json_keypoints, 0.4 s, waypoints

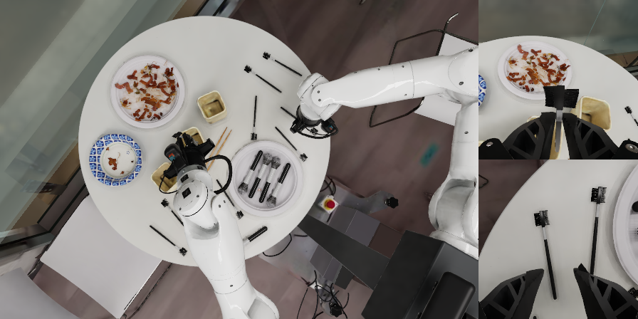R 359 -292 107, -7 2 -100, 28 96 0, 28. L 647 -50 271, 59 -41 -70, -41 -89 18, 4. Camera 457 -30 1112, 3 -5 -100, -87 -49 0
{"right": {"points": [367.7, -294.3, 226.2, 352.5, -314.6, 106.5, 366.1, -268.7, 106.6]}, "left": {"points": [577.0, -0.4, 354.4, 642.4, -60.6, 272.8, 652.4, -38.8, 268.5]}}

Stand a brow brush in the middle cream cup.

{"right": {"points": [342.9, -300.1, 214.0, 337.1, -323.1, 94.0, 344.6, -276.4, 94.0]}, "left": {"points": [590.7, -8.2, 365.0, 657.7, -60.6, 279.8, 665.3, -42.3, 276.8]}}
